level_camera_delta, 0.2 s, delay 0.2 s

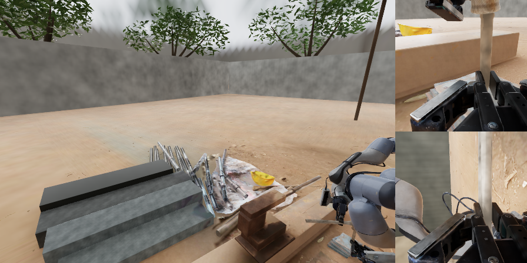R 806 778 855, -54 17 -83, 9 99 15, 18. L 888 898 832, 8 3 100, 100 -1 -8, 14. Camera 981, 0 28 96, 100 0 0

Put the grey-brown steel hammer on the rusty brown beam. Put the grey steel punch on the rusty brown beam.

R566454546542483505482 L509456484498533520486
